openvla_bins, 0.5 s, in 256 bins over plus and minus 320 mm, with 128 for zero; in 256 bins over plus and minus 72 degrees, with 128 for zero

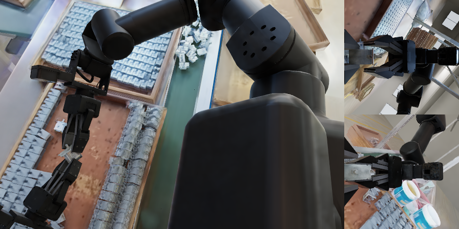R -240 75 599, -18 98 -13, -75 -5 66, 39. L -245 123 599, 43 -79 43, 76 6 -65, 21. Camera 830, 0 -42 -91

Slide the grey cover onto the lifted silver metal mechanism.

128 128 128 128 128 128 92 126 126 126 128 128 128 0
